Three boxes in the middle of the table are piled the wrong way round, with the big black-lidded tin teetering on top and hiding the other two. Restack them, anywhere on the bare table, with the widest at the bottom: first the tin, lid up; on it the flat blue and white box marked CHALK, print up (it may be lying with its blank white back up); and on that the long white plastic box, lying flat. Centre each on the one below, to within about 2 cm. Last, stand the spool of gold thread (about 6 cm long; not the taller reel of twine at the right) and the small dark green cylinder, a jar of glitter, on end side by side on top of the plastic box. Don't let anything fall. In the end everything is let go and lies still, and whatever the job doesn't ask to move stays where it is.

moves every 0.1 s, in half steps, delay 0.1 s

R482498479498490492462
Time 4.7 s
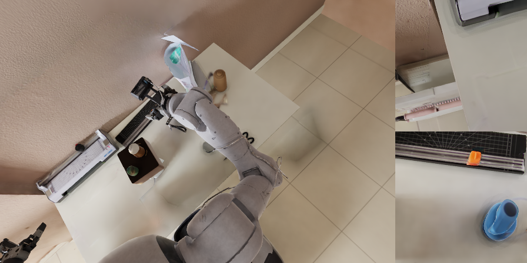C570 R436656335431559541551500586121e526664270 L309680222462556573589501546121e398677146

R465496459498478485463
R443490440499466476476e510432577
R433490427498460470494e499412599
R435488428503460466500
R430484427500458469500
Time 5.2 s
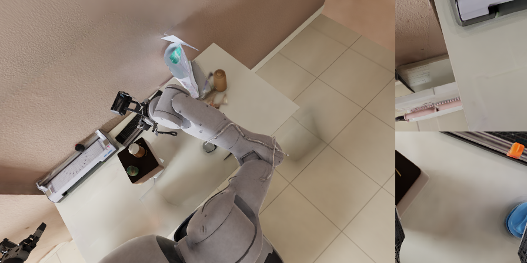C570 R423656317438576519523495597084e523651285 L309680222462556573589501546121e398677146

R423480423499456471500e445388591
R431482430500460469500e438370584
R433482434501460468500
R429480433503460469500
R437480439502466475500
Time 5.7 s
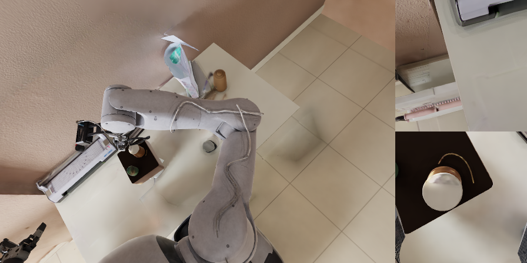C570 R404654296459591494483499599084e506627302 L309680222462556573589501546121e398677146

R448482451503472481500
R470488476502484489500
R487494494
hold
hold
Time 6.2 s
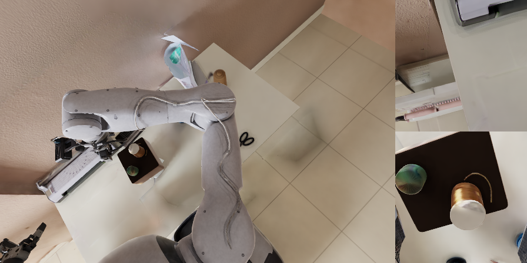C570 R398652290468594490471501596084e496616304 L309680222462556573589501546121e398677146

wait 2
R517524506496500514500
R533548511492500528500
R558582525487504535500
R567600526486504541500e664534457
R555606521491504522500e608522464
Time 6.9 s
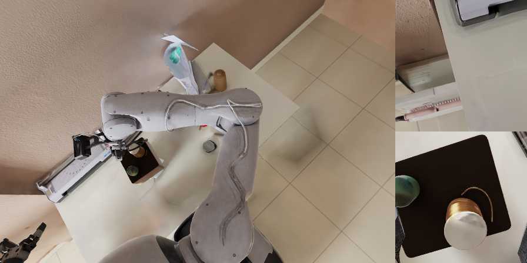C570 R403664293442580483470499595084e512622302 L309680222462556573589501546121e398677146

R536600511494504501500
R511564498
R507540497
R503516499
R502508501
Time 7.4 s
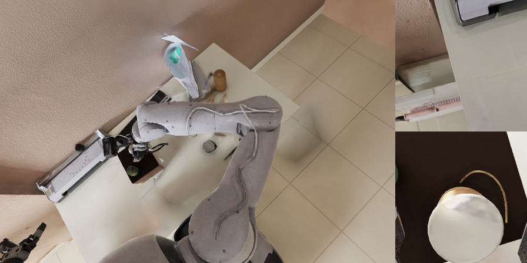C570 R408679294441579482471501596084e523625298 L309680222462556573589501546121e398677146

hold
hold
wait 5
R500500500500500500460
R500500500500500500460
R500500500500500500460
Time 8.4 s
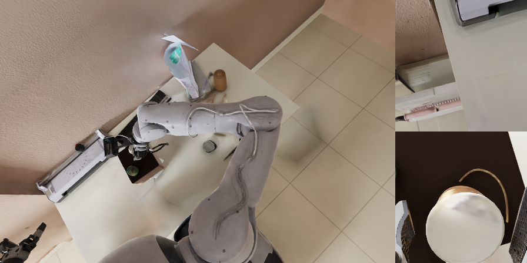C570 R408679294441579482471501596051e524625298 L309680222462556573589501546121e398677146

R500500500500500500460
R500500500500500500460
R500500500500500500460
R500500500500500500460
hold
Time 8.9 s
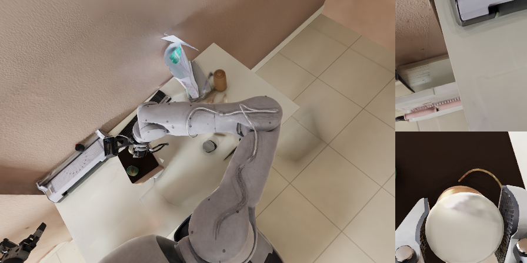C570 R408679294441579482471501596044e525625298 L309680222462556573589501546121e398677146

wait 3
R502468501
R503436502
R539452525
R579490543
R605534555
R606554553
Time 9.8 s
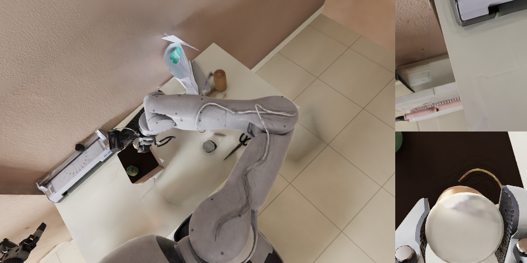C570 R420674300441578481470500595044e533621294 L309680222462556573589501546121e398677146

R604572549
R596576547
R576586537
R560596529
R535604513
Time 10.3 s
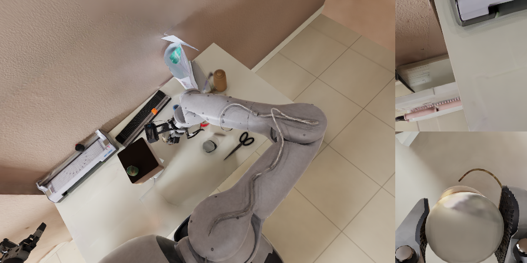C570 R441694310441578482471499596044e543618288 L309680222462556573589501546121e398677146

R517606503
R502596494
R502588494
R500560496
R499536497e491526499
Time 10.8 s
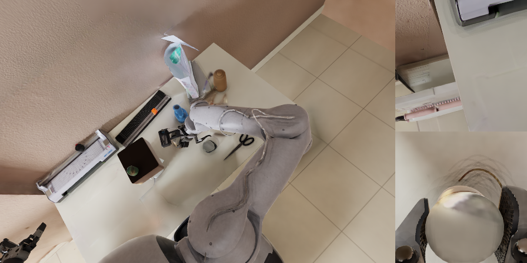C570 R443717310442579482471501596044e539624289 L309680222462556573589501546121e398677146

R497514501e498518496
R499506497
hold
hold
R501502498500498500540 L526494514497510501500
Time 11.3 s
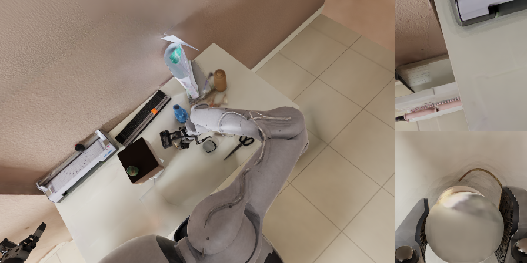C570 R442718310441579482471501596044e539626289 L309680222462556573589501546121e397677146

R501500498500498500540 L553488529494520501500
R500500500500500500540 L582480547493532503500
R499498502500500500540 L600478556492540502500e465490454
R499466502500500500536 L605476559491542504500e449484449
R499436502500500500523 L606482553488542504500
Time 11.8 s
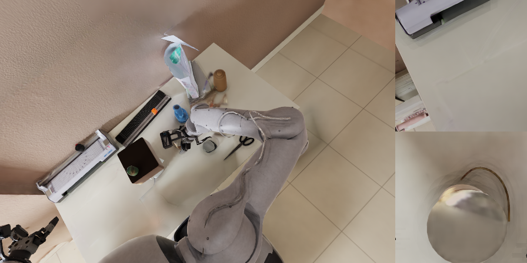C570 R443717309442579481471502596112e540625289 L330675233483561577598504519121e392675142

R495398516502506504508 L607478559489542502500
R497380524504512505500 L605472559491542504500e430478498
R497370531503516507500 L605472559492542505500e419472501
R496370533503516507500 L604476556490542505500
R495372535504516505500 L605474559491542504500
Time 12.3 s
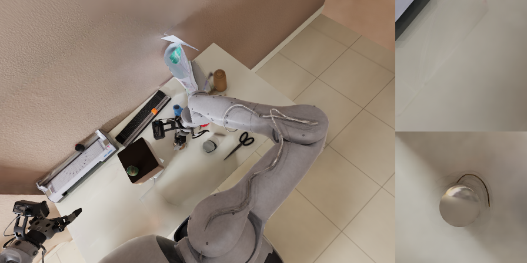C570 R442689314438577486481502598119e546616285 L358670248511568572598506481121e377670144

R494372532503518507500 L604472561493542503500e424462553
R495390527505514508500 L603476558491542504500e415448555
R498412522504510505500 L601478554490542505500
R500452512503506502500 L601476557490540505500
R500480507 L606474560491540504500e451436599
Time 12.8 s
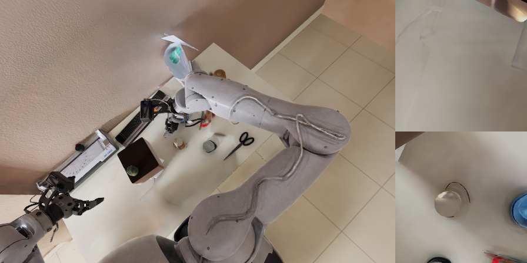C570 R441666319434575495492500600119e550611282 L386664263535574558584504446121e362660161

R501496503 L605474559492542505500
R501496503 L603474558492542505500
R501496503 L588476548492534502500e492436595
R501496503 L567482540493528503500e495438575
L533492523498514503500
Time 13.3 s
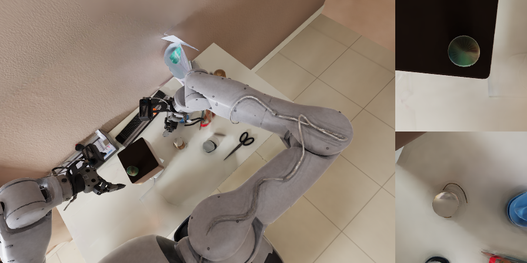C570 R441666319434575495492500600119e550611281 L409658276549578538561500421121e357647183

L511496509
hold
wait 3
L500526500
L498554499
L498586496e490512470
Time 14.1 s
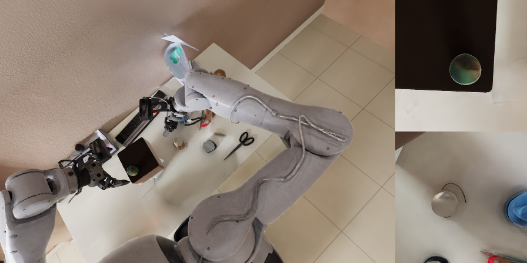C570 R441666319434575495492499600119e550611281 L411662277549578538560501420121e357645185

L496602495e487510468
L493596493
L497578493
L500550496
L499532494e494496494
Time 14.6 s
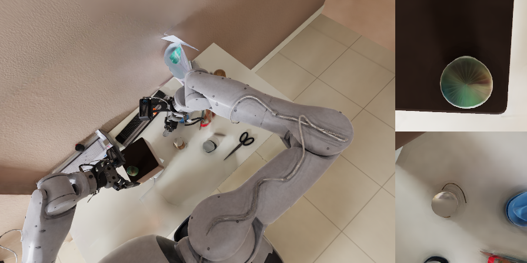C570 R441666319434575495492499600119e550611281 L411682277549578538560501420121e357649180

L499514497e491490499
L494506498
hold
hold
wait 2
L498500499500500500460
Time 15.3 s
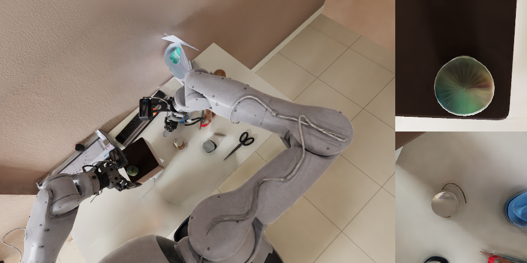C570 R441666319434575495492499600119e550611281 L411684277549578538560501420121e356649179

L498500499500500500460
L500500500500500500460
L500500500500500500460
L500500500500502500460
L500500500500502500460
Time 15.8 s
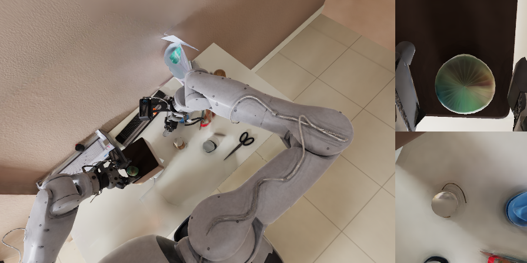C570 R441666319434575495492499600119e550611281 L410684276550578537560501420045e356649179

L500500500500500500460
L503500499500500500464
L503500499500500500464
L500500500500500500464
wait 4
L501468498
L501436498
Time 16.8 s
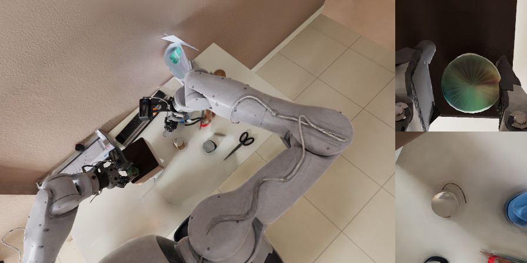C570 R441666319434575495492499600119e550611281 L411682276550579537560500420037e355648177

L513456461
L525496416
L532538390e476514414
L535556389e483514407
L531570394
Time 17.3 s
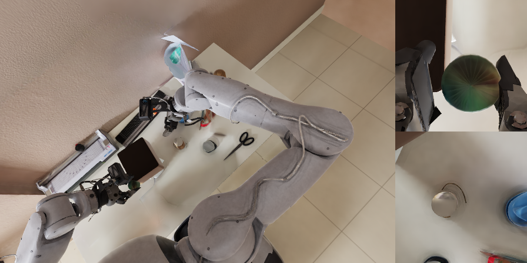C570 R441666319434575495492499600119e550611281 L417682257549578538560501420037e352649165

L532574402
L526586422
L521596437
L511602460
L504606479
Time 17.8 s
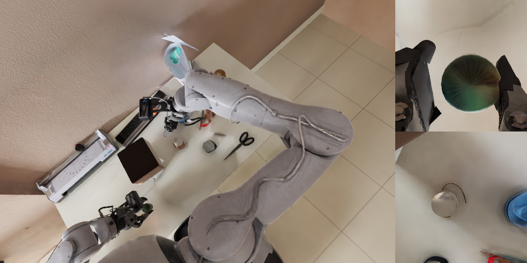C570 R441666319434575495492499600119e550611281 L423704241550578538560502420037e354655148

L498600492e533530485
L503590495e533532493
L504560498
L502536497
L501514498
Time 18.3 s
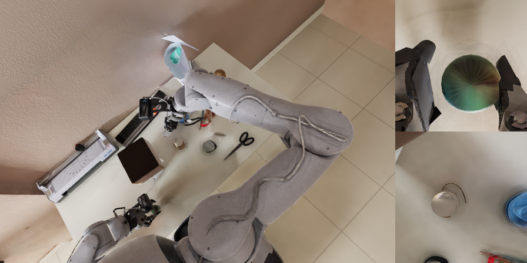C570 R441666319434575495492499600119e550611281 L422722240549578538560501420037e360660145

L501504498
hold
hold
R487502480506490499460 L500500500499500502524
R474506460511478498460 L500500500499500502524
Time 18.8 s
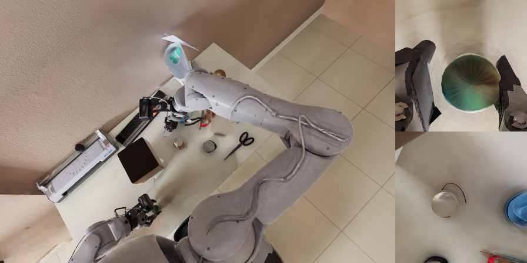C570 R441666318435576495490497599107e549611282 L422723240549579537560501420040e360660145

R457506433517466496460 L500500500500500500520
R450508421522460495460
R445508411524456496460 L500472500
R445508411523456498460 L500446500
R453506425518462497460 L497412505
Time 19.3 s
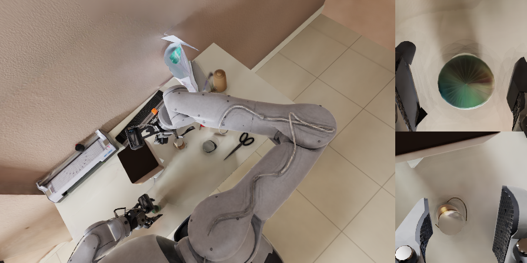C570 R430668300441580489456480588030e544615287 L423718239549579537560500420060e359659146

R460504439514470497469 L494396506
R476500466507484500487 L485388519507500504500
R490498486 L480392528511500509500
L467400545515500514500e487490535
L459408557520502517500e489488543
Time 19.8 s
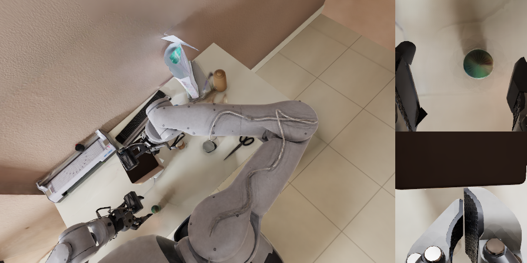C570 R425669292444581487445475580000e539619291 L419692244545580541559507420060e354654150

L452420572524502522500
L446432577524502525500
L440442583526500526500
L438446584528500527500
L452454569522502521500
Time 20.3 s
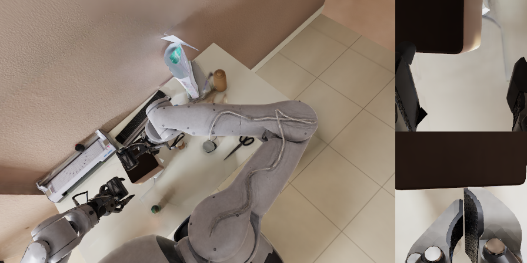C570 R425669292444581487445475580000e539619291 L405675263528577558553538424060e351650161

L460464555517500518500
L478480531508500510500
L495494508
hold
hold
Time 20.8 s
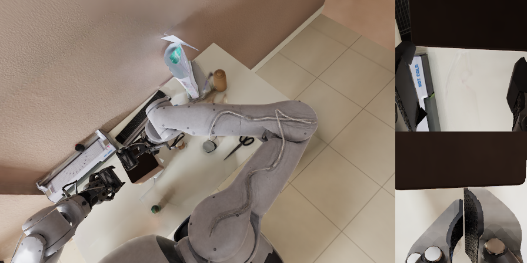C570 R425669292443581487445475580000e539619291 L400671270523574563549547427060e350648165

hold
R505520510 L485516505501500498460
R512540519 L470534510503500499460
R523568531 L450558508500498500460
R527580536 L444570510498498499472
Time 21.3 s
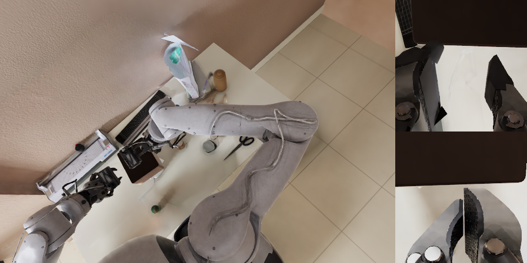C570 R426675296442581487445473579000e539620290 L396676272524573564549548427014e351649162

R525588532 L448580512497496501486
R518588523 L459580509
R504582505 L486578508
R492576490 L506574509
R487552483 L518552509
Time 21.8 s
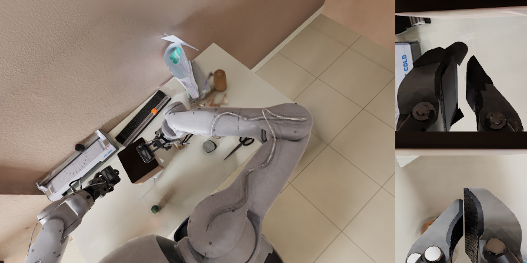C570 R428695301443581488445474580000e539623290 L388695276522573564550548428000e352652159

R489532484 L517532506
R493514493 L508512505
R498506496 L504504500
R501504498
hold
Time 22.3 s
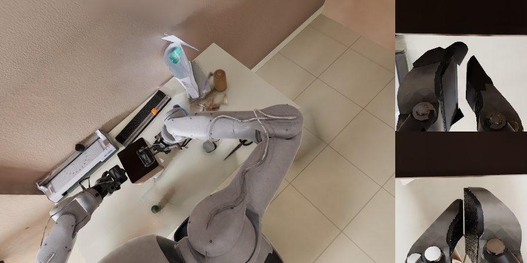C570 R426699299443581487445475580000e536626291 L390699277523574564550548428000e354654161

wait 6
R497500498 L505502503
R493500496 L510502504
R491498492500502500500 L510502504
R491498492 L510502504
R490498489 L508502505500502500500
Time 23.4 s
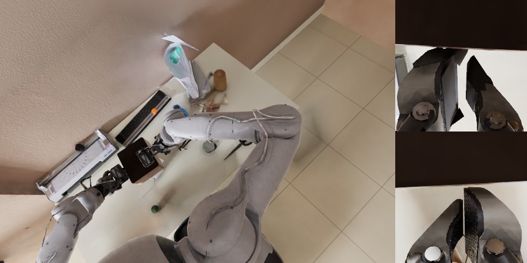C570 R425699299444582488446475580000e536627291 L391699278522573564550548428000e355654162

R489498491 L510502506
R489498488 L515500507
R485496486 L520498506
R486470484 L521472504
R486444484 L521446501
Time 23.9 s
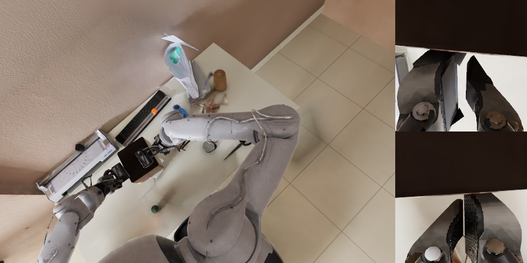C570 R425700299446583489446476581000e534627292 L391699278521575563550547427000e354654161

R466432467498498506500 L501434484505504496500
R447436445498498506500 L481440462505506496500
R429462417496494507500 L461472442
R420484409497494508500 L453492432
R419496399497492505500 L448504425
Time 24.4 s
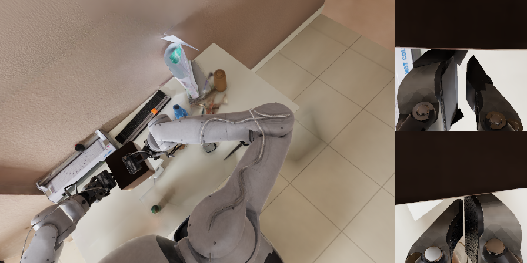C570 R415691289445583491449475582000e528631294 L382690267522574564550548427000e350648151

R420498398497492505500 L448504425
R419496399496492507500e418564502 L450504426
R421496400496492507500e415566496 L450504426
R419496399494496506500 L450506426
R421496400495496504500 L452506427
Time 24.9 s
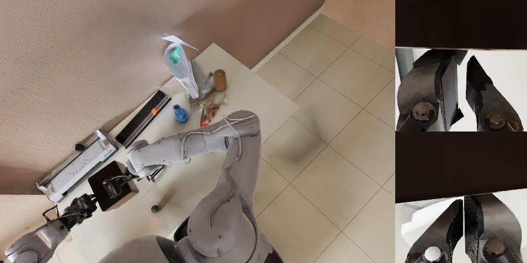C570 R398694269445583491448474581000e509644295 L364692248522574564549548428000e347638130

R424504402497494505500 L455512429
R426508408496494507500 L457518433
R438524418495494504500 L467536444
R447540426495494504500 L477550454
R466556450495496504500e474540467 L497566475
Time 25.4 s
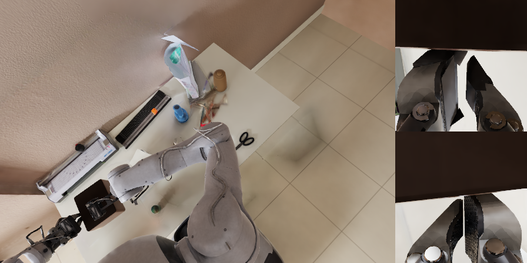C570 R383702253445583490447474581000e492653290 L350700231521574564549549428000e348629118

R481564467495496504500e494538468 L511574490
R491568480 L524570503502502494500
R495562482 L525566506502502494500
R494540484 L525544506502504494500
R492522483 L523526508502502494500
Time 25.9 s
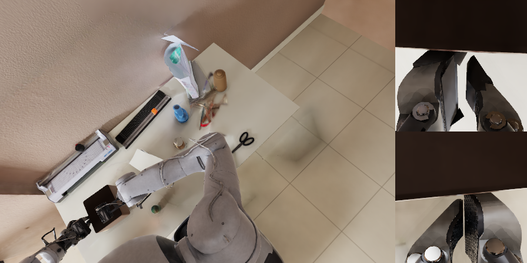C570 R382719251445583489447475581000e491660285 L349718229521575563549547427000e349634120

R491502485 L518508509
R492494486 L519502507503504495500
R499494490 L514498504503504495500
R506492494 L509496501
R517492503 L497496493
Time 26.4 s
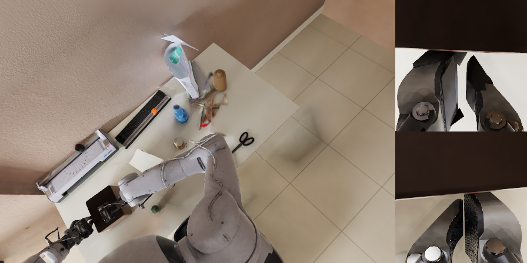C570 R383720250444582488446475581000e492660285 L349719229523574563550547427000e349635120

R523492512 L481496485
R518498513 L478500486
R507498507 L487500494
hold
hold
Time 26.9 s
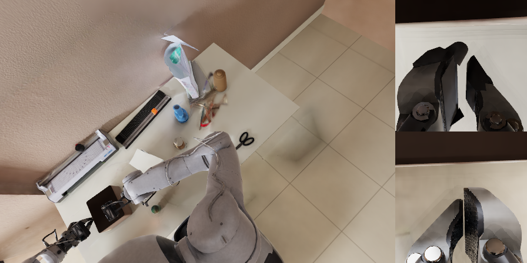C570 R385719252444582488446475580000e496658287 L347719227524573564550547427000e349633119

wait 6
R510476506500500500540 L486482489500500500540
R518450513500500500540 L469464478500500500540
R524422534500504500540 L490434496495490490540
R529406547496510500540 L524416518490484479540
R527406562492516497540 L550406537491484477540
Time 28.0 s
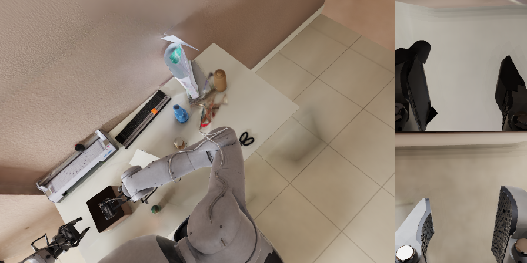C570 R391705256445582486448479583057e500654290 L346708226526575561558539428057e348629118

R524412574490522496540 L554410539489480476540
R521414582489526495540 L560412540490482475540
R523416583487528494533e524470515 L559412542490482475533
R522416585487528494518e519470515 L560412543490482475518
R520418584487528494506 L560410543490482475506
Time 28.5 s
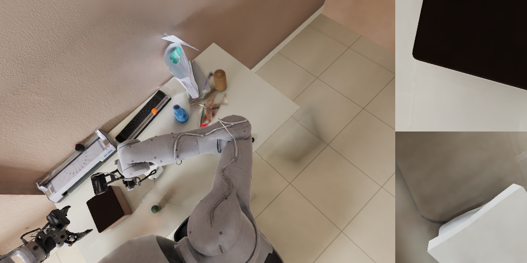C570 R398684274447584487466494594119e507645295 L360686235532575557578514439120e346627121

R517432575492524495500 L551424535491486480500
R514444561493520496500 L541438528494490484500
R506470532495510497500 L523466517496494491500
R499488516e503484507 L509486508
Re504488505 L503498502
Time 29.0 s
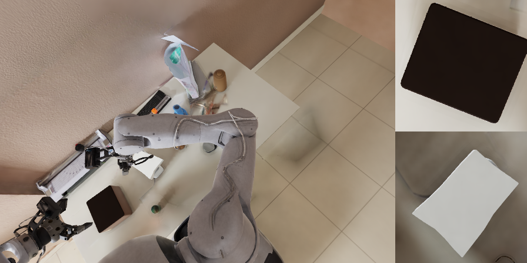C570 R401673285449585488479501598119e509640297 L368674240536575556584501446120e344628126

R500500504 L504498500
L504498500
hold
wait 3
R506518502501514503500
R512538500501526506500
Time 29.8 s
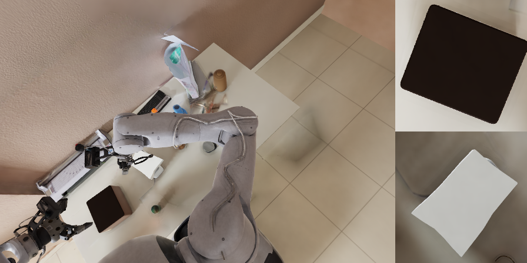C570 R400674286447584491484500599119e511640297 L368674240536574556584501446120e344628126

R525566494501536503500
R529578495501544503500
R533582493498546503500
R534582491498546503500
R532584490498546503500
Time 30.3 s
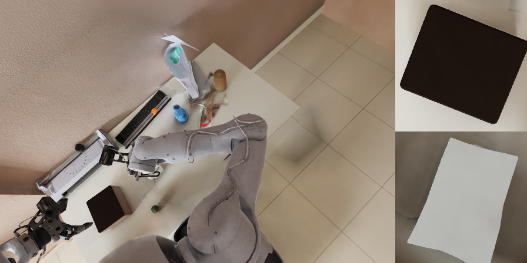C570 R406691288444581516526499597119e518645292 L368674240536574556584500446120e344628126

R530586486498546503500
R519580486498528503500
R511576483497510501500
R508554495498506499500
R504536493e503526476
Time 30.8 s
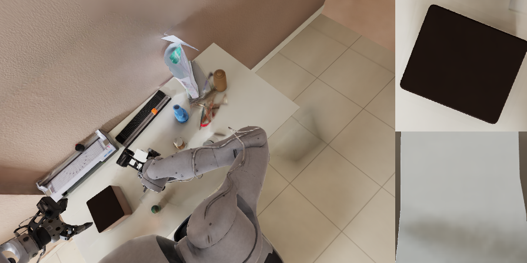C570 R410709287447580529548500588119e520653286 L368674240536574556584500446120e344628126

R502514497e505520482
R503508495
hold
hold
hold
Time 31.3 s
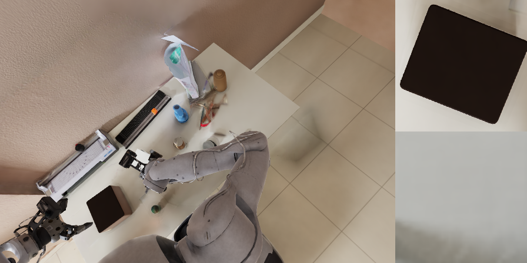C570 R410710286447580529548501588119e521655284 L368674240536574556584500446120e344628126

hold
R500500500500500500460
R500500500500500500460
R500500500500500500460
R500500500500500500460
R500500500500500500460
